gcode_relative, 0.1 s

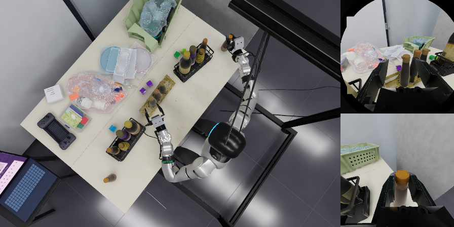R 298 -521 140, 85 -51 -13, -52 -86 0, 24. L 378 58 169, 89 -45 -4, -45 -89 2, 59. Camera 157 174 1410, 10 -12 -99, -78 -62 0

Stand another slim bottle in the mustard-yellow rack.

T1 G91 G1 X0.2 Y0.0 Z2.1 A0.0 B0.0 C0.0 S0.0
T2 G91 G1 X-6.6 Y12.2 Z0.4 A-0.9 B0.1 C1.8 S59.5
